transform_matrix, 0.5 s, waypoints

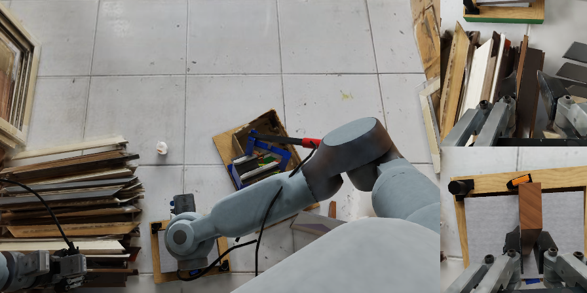R 310 5 60, 16 0 -99, -37 -93 -6, 12. L 343 227 120, -17 -47 -86, -94 33 0, 23. Camera 105 27 1190, 32 -18 -93, -50 -87 0
right matrix: 0.913 -0.374 0.161 0.310 -0.379 -0.925 0.001 0.005 0.148 -0.062 -0.987 0.060; gripper: 0.012
left matrix: -0.285 -0.944 -0.168 0.343 -0.816 0.331 -0.474 0.227 0.503 0.002 -0.864 0.120; gripper: 0.023

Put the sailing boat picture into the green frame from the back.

right matrix: 0.912 -0.373 0.169 0.312 -0.374 -0.927 -0.022 -0.003 0.165 -0.043 -0.985 0.054; gripper: 0.000
left matrix: -0.285 -0.944 -0.167 0.343 -0.816 0.331 -0.474 0.227 0.503 0.001 -0.864 0.120; gripper: 0.022
